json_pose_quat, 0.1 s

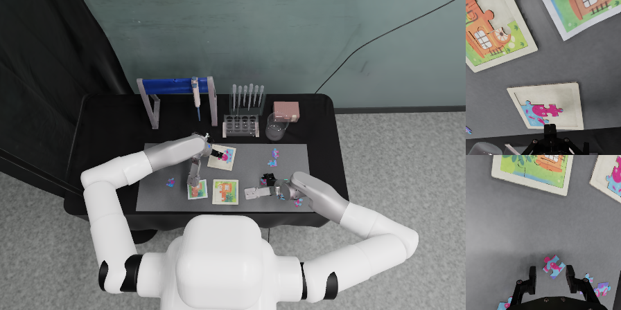R 358 -163 47, 33 31 -89, 89 20 40, 41. L 475 48 56, 22 -29 -93, 36 91 -20, 0. Camera 19 -30 1186, 38 1 -93, 4 -100 1
{"right": {"position": [0.358, -0.163, 0.047], "rotation": [0.041, 0.588, 0.775, 0.229], "gripper": 0.041}, "left": {"position": [0.475, 0.048, 0.056], "rotation": [0.137, 0.167, 0.968, -0.128], "gripper": 0.000}}

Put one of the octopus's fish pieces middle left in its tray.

{"right": {"position": [0.343, -0.204, 0.054], "rotation": [0.055, 0.451, 0.879, 0.143]}, "left": {"position": [0.466, 0.058, 0.054], "rotation": [0.135, -0.026, 0.971, -0.196]}}
